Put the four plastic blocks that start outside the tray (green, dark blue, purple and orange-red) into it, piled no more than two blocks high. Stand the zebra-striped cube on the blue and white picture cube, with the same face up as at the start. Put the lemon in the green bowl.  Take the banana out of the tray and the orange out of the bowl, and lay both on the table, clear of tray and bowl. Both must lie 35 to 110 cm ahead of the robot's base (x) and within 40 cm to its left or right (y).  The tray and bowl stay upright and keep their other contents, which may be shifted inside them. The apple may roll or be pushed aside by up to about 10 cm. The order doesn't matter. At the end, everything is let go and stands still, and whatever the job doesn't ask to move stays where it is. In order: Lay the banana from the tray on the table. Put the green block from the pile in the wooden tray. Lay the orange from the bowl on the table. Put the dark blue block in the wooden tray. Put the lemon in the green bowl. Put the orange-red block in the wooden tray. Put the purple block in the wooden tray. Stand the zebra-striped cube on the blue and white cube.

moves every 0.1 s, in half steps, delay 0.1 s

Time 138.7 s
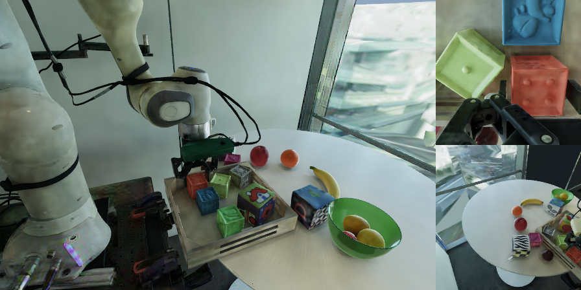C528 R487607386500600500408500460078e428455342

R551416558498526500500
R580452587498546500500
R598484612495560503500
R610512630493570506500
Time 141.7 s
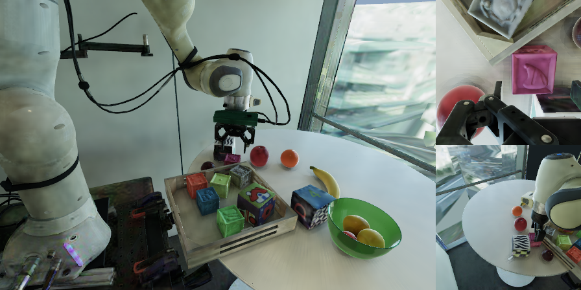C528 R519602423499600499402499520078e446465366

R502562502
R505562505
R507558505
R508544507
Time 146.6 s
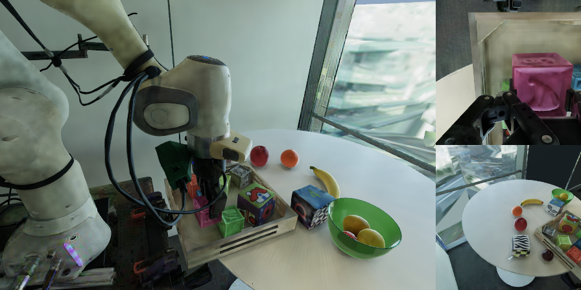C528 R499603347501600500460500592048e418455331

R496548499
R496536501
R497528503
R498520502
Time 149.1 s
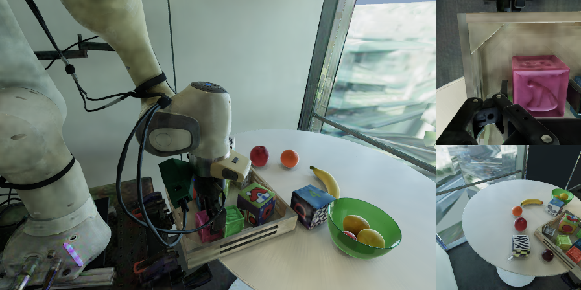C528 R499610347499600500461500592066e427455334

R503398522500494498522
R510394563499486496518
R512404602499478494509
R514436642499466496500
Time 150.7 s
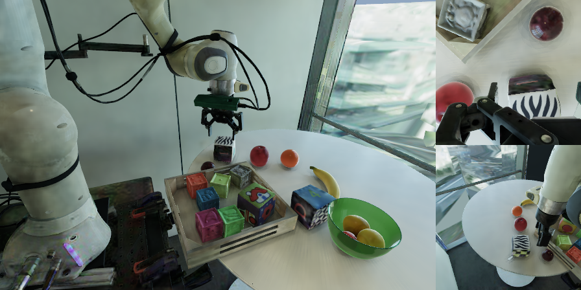C528 R508590431501600501404501529087e437460359

R523534587497486503500
R516532554497494503500
R511528530
R505526515
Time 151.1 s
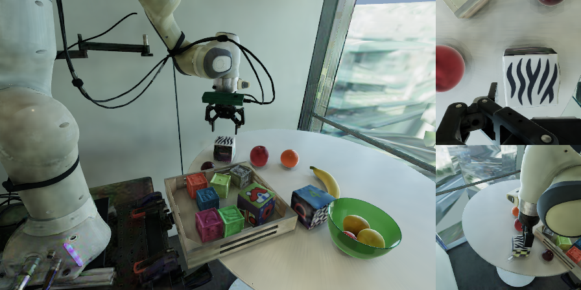C528 R511591441501600501403501523087e442463366

R502524510
R499524506
R499522506
R501518504
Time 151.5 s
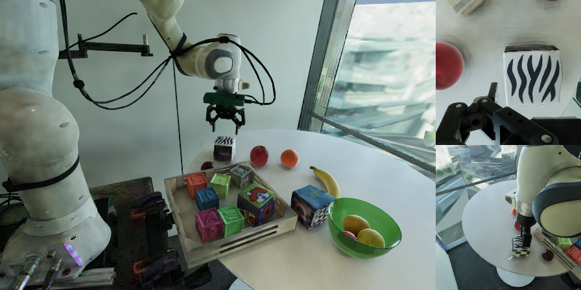C528 R511593442500600500403500523087e443464367

R503510503
R504502501
R504496499
R502496500
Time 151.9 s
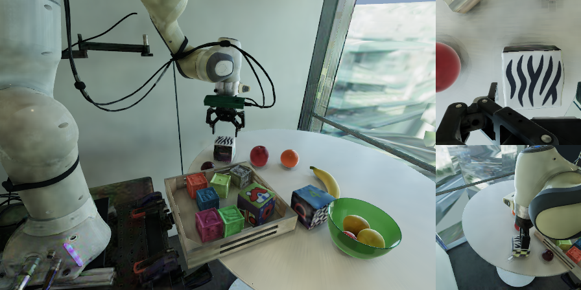C528 R511595442499600499403499523087e444465369

R500496500
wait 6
R500514498502496498500
R498532500502492498500
R498552498500492498500
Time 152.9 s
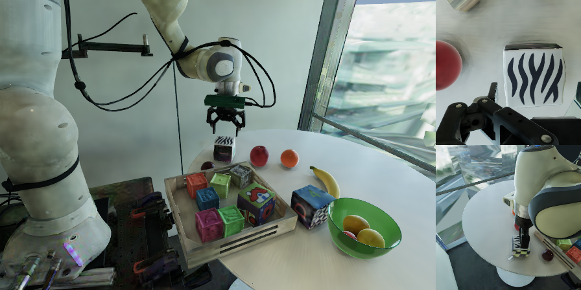C528 R512595443500600500403500523087e445465369

R497568497500492500500
R499572496498492500500
R503568497498492500500
R503556497498494500500
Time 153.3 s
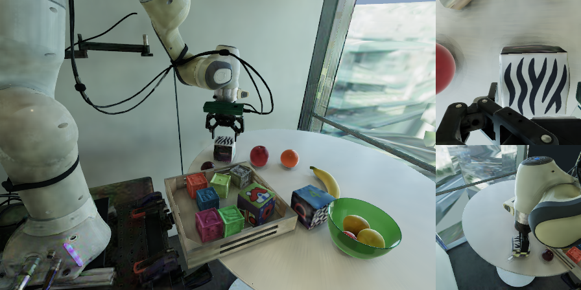C528 R511603443500600500402500522087e446467371

R504544499500494500500
R506530499
R506520499
R504514499
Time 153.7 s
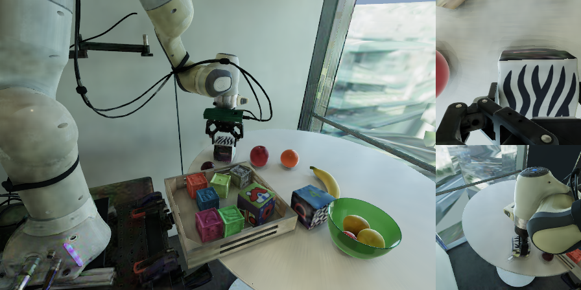C528 R511607442500600500402500522087e448469373

R504512499
R504512499500494500460
R504512499500496500460
R502510500500496500460
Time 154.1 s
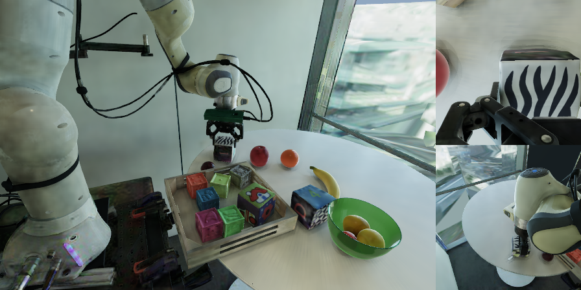C528 R511608442500600500402500520074e448469374

R500506500500498500460
R500506500498500500460
R500504500498500500460
R500502500498500500460
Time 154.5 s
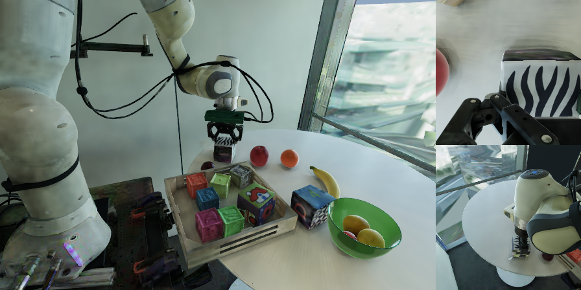C528 R511608442500600500402500519069e449469374

hold
R500482500
R500462500
R512422481498506500490
R525382462498512500490
R552364419498522500490
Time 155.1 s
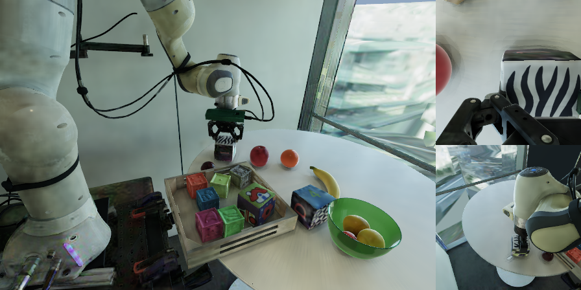C528 R513604442500600500402500520069e448468371

R573360384500532500490
R589388354500542500490
R592416339498548502490
R590446337498554502490
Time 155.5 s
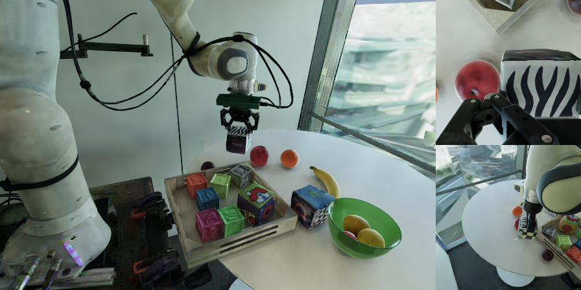C528 R529588425501600500407501536069e446464363

R584464341501558504490
R584470349501560504490
R585470353503562503490
R590466358503560503490
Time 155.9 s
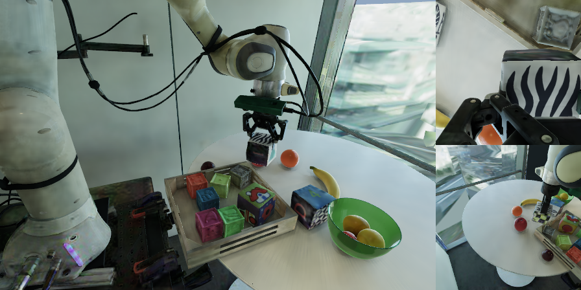C528 R544586400502600499419502559069e449463357

R597466362503560503490
R597470373503554503490
R597476381501548504490
R583480402501538504490
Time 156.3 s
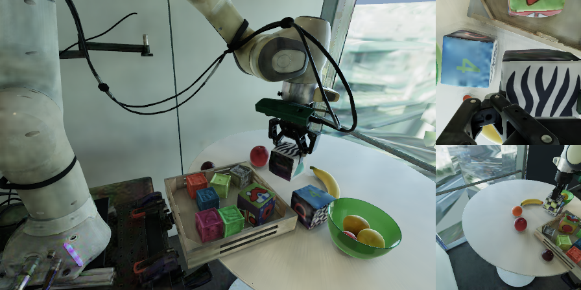C528 R559582377502600500436502577069e453464353

R573484421501532504490
R557490443501524504490
R546496457503518503490
R529506475503514503490
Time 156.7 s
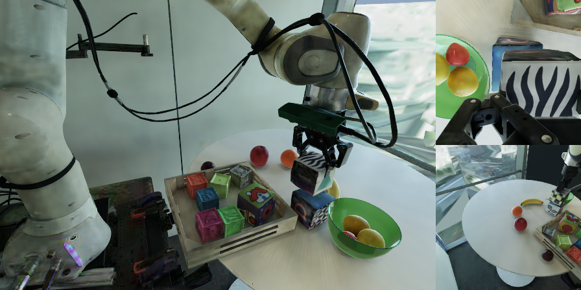C528 R569582365502600499446502584069e459467352

R520514488503510503490
R510516498503508503490
R505514503503506503490
R505508505
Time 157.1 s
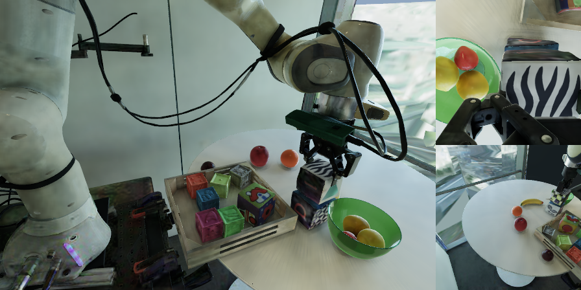C528 R570586362500600499448501585069e462469353

R505502505
R508496507
R507492505
R505490505
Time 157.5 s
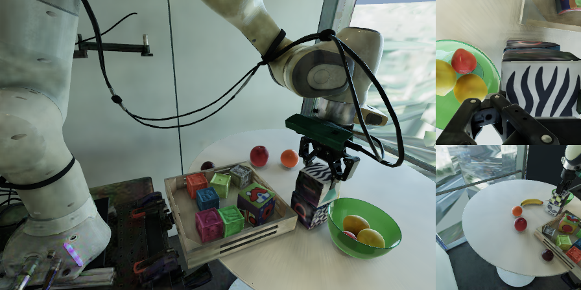C528 R570588363499600498448501586069e463470353

R505488505
R505488505
R505488505
R505490503
R502492502
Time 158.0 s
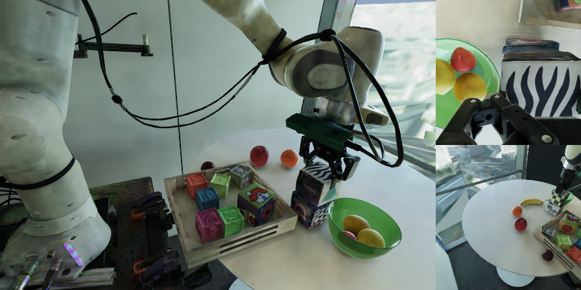C528 R571587363500600500449500586069e463470353

R500494500
R498496500
R496496501
R496498501
